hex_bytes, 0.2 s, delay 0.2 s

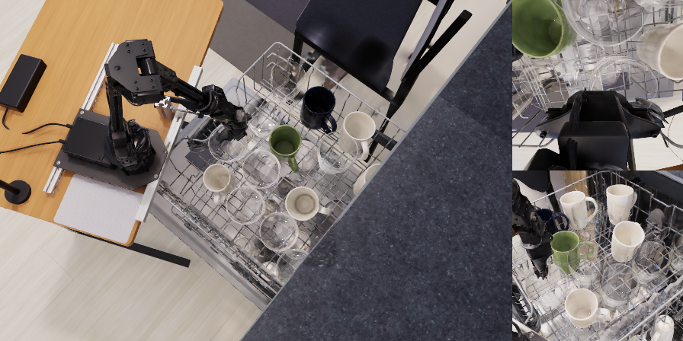R -52 984 415, 9 99 13, -77 16 -61, 28. Camera 1118, 0 95 30, 100 0 0

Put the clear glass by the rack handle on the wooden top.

8087FD8528008008007A7
